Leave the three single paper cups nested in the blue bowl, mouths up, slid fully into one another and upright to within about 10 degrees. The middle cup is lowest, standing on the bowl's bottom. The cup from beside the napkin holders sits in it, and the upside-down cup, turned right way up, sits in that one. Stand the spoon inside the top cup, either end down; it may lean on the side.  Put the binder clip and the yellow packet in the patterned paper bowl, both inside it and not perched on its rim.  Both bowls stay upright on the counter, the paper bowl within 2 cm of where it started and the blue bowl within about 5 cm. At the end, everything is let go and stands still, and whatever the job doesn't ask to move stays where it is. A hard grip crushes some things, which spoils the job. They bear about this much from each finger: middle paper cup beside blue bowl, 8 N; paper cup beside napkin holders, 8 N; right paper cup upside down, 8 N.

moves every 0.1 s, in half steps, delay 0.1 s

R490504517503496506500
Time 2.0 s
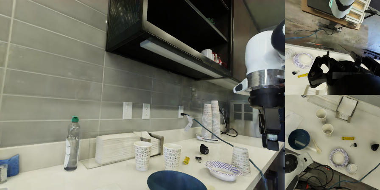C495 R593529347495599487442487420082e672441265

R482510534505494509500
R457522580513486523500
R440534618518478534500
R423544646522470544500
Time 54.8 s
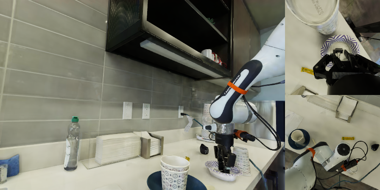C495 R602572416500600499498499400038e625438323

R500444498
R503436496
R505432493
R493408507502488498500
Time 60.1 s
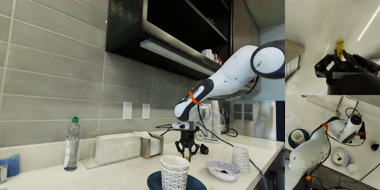C495 R572576453500600500590500457025e607463348

hold
R500490498
R500480498
R500444498
R500406498
R521382473
R544374448
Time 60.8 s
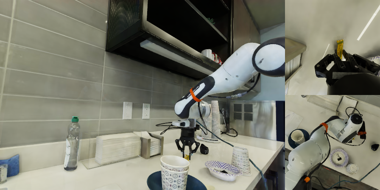C495 R572572452499600499590500457025e608461347

R583406407
R613442371501500494490
R628472345501498494490
R631486335503498496490
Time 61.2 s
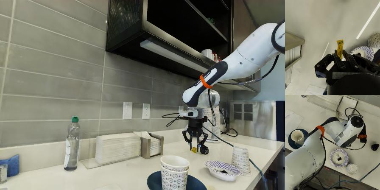C495 R581558442498600498590501456025e616448336

R616504347506498497490
R602518364506498497490
R568532411508498499490
R539540453508498499490
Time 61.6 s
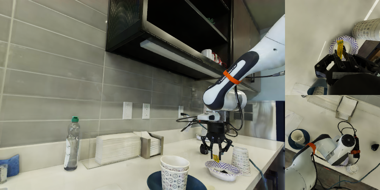C495 R597561420499600497590499456025e627437323

R517536490508498497490
R507528511508498497490
R503516522508498497490
R501510528508500497490
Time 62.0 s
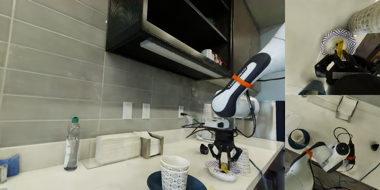C495 R601567413499600497590500457025e630436320

R502504530506500497490
R500500530506500497490
R500498530506500497490
R500498530506500497490
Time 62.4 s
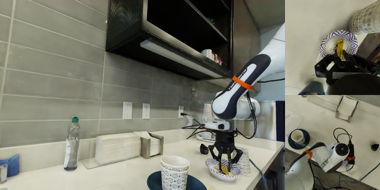C495 R601569412499600497590500457025e629436320

R500498530506500497490
R499498528
R501496524
R500496518
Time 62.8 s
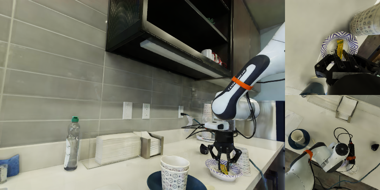C495 R601569414499600499590501457025e629436321

R501498510
R502498504
hold
R504498498
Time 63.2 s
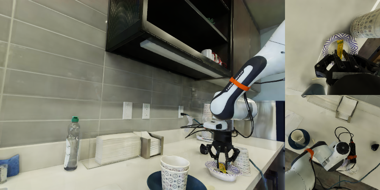C495 R600569417500600500590500457025e628437322

R503498496
R501498496
R501498494
R501498494
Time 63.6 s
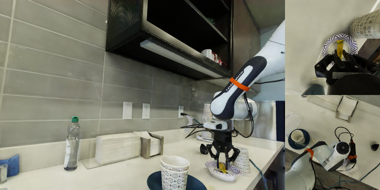C495 R601569417500600500591500458025e628437322

R499498494
R499498494
R500498496
R500498496
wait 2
R500496498500500500516
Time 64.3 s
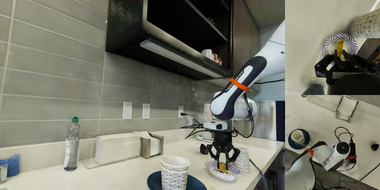C495 R601569416500600500590500457025e628437322

R500496498500500500516
R500496498500500500516
R498498498500500502510
hold
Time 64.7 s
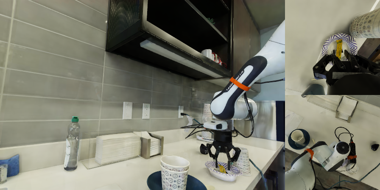C495 R601568416501600500590499457041e628437322

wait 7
R500486498
R500470500
R500456500
R500446500
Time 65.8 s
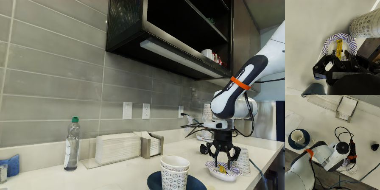C495 R601568416500600500590500457041e628436321

R502440502502502498500
R507436505
R518444516513518476500
R527452525525532459500
